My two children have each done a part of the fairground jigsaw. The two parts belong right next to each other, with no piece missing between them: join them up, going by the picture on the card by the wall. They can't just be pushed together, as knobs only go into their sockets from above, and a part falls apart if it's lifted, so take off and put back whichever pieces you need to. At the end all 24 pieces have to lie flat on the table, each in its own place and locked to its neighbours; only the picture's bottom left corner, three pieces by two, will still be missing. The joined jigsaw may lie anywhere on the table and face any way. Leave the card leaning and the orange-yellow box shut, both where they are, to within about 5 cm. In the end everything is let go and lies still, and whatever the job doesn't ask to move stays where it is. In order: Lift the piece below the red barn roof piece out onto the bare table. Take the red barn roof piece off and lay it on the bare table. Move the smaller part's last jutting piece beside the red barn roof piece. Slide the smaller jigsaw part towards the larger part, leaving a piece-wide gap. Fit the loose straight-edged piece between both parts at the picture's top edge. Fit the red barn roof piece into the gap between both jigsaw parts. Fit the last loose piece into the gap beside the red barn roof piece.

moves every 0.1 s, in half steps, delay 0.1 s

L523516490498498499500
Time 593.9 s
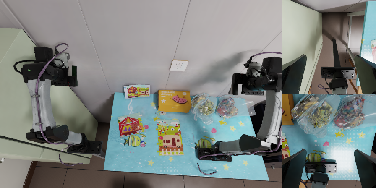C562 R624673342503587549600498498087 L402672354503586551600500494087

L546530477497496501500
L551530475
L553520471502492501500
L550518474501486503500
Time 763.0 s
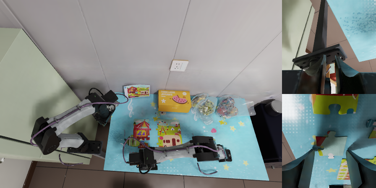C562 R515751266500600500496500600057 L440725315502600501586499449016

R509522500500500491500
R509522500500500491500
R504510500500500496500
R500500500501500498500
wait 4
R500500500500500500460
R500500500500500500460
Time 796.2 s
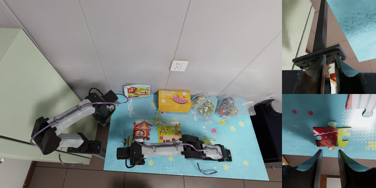C562 R491749262499600500600501504028 L440725315502600501586499449016

R499492488
R499492488
R499492488
R499492488
R499490488
R499490488
R500490491
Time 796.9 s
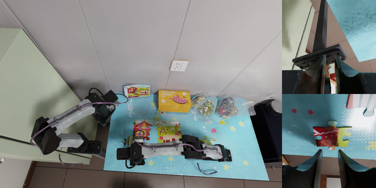C562 R491749262499600500600501505028 L440725315502600501586499449016

R498490495
R499490497
R499492497
R499492497
R499490497
R499492497
R499492497
R499490497
R499490497
R499490497
R499494493
R500498491
R502502492
R503506495501500498500
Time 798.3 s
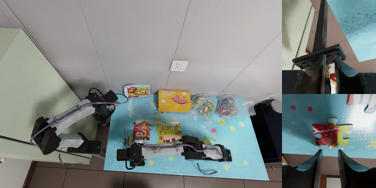C562 R491749260499600500600501505028 L440725315502600501586499449016

R504514497502500496500
R505520498501500494500
R507524499501500494500
R505520498501500494500
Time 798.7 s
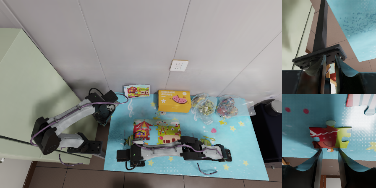C562 R492751260500600500600500505028 L440725315502600501586499449016

R505520498501500494500
R505520498501500494500
R505520498
R503508499502500496500
R499498497502500501500
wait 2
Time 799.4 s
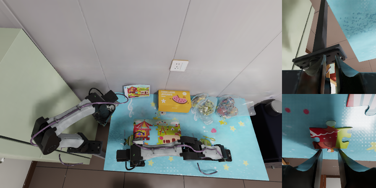C562 R492751260501600500600499504028 L440725315502600501586499449016

hold
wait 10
R501498498500500500472
R501498498500500500472
R500498500500500500488
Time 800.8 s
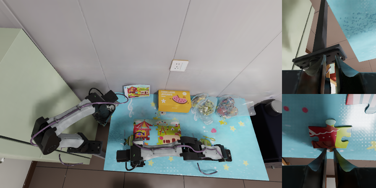C562 R492751260501600500600499504011 L440725315502600501586499449016

R500498504500500500491
R500498504500500500491
R500498504500500500491
R500498504
R500498504
R500498504
R500498504
R500498504
R500498504
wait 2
R499482502
R500464500
R500440500
R499418502
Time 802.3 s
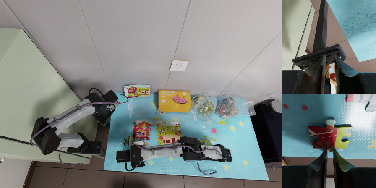C562 R492750259501600500600499504010 L440725315502600501586499449016

R518420525
R543430547
R555440558
R555428572
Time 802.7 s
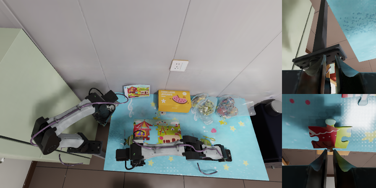C562 R494746262503600500600497505010 L440725315502600501586499449016

R550422573501500507491
R548426568501498507491
R547436570501498507491
R545442573502498510491
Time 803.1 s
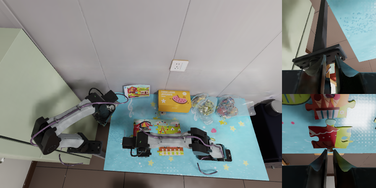C562 R502740273505600499600495502010 L440725315502600501586499449016

R550448573503498508491
R546450576503496511491
R541454578502496513491
R540458575504496513491
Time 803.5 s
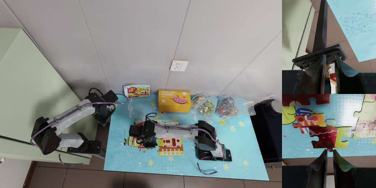C562 R511737284507600498600493501010 L440725315502600501586499449016

R539464577504496513491
R539468577506494514491
R533470567506494514491
R515488562508494515491
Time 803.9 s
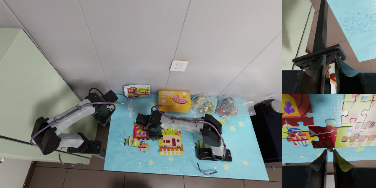C562 R519737296506600498600494500010 L440725315502600501586499449016

R500504556508494515491
R492504541508494515491
R483508532507496513491
R476516524507496513491
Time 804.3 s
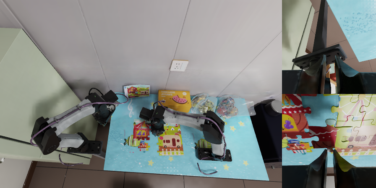C562 R521739302503600498600497501010 L440725315502600501586499449016

R479512518506498510491
R483520516503498506491
R485524515
R485526515
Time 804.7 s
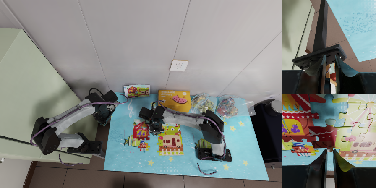C562 R518742304500600500600500502010 L440725315502600501586499449016

R486522513504500505491
R488518514503500506491
R488516514503500506491
R489516512504500505491
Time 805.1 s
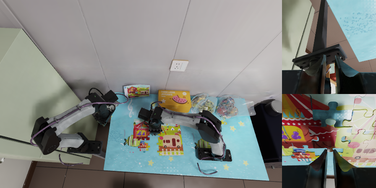C562 R517745304499600500600501502010 L440725315502600501586499449016

R492514511
R494512511
R494510511
R496506512
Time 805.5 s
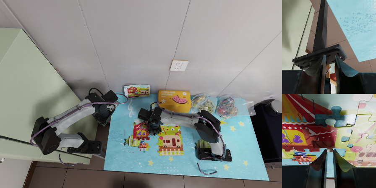C562 R516747305498600501600502502010 L440725315502600501586499449016

R497506510
R500504509
R500502509
R500502509
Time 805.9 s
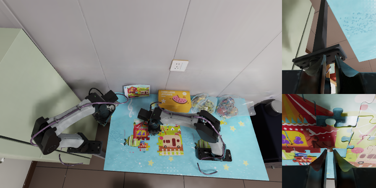C562 R516748305498600501600502502010 L440725315502600501586499449016

R497502510
R497502510
R497500510
R497500510
R497500510
R497500510
R497500510
R497500510
R497500510
R498500508
R500500509
R501500507
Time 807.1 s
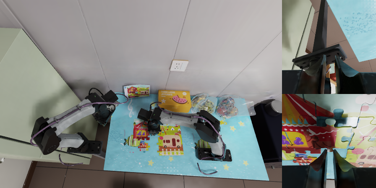C562 R516748305497600501600503502010 L440725315502600501586499449016

R501500507
R502500505
R502500505
R507502508
R511506508499500497491
R513508509
R510504507
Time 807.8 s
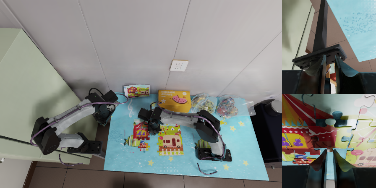C562 R516748306498600501600502502010 L440725315502600501586499449016

R508504502
R506504501
R504502500
R504502502
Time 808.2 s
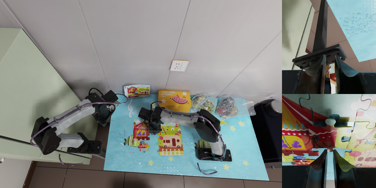C562 R517749306498600501600502502010 L440725315502600501586499449016

hold
hold
R504502502
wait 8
R500502500
R503506499499500497491
R502504501
R502504501
hold
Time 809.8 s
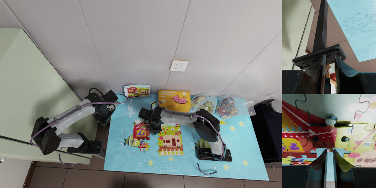C562 R518750307499600500600501502010 L440725315502600501586499449016

R499496502
R500496500
R500496500
R500496500
R500496500
R499496502
R500496500
R499496502
R500496500
R499496502
R500502500
R501508498499500497491
R504512497497500496491
R506518497497500494491
R504514497
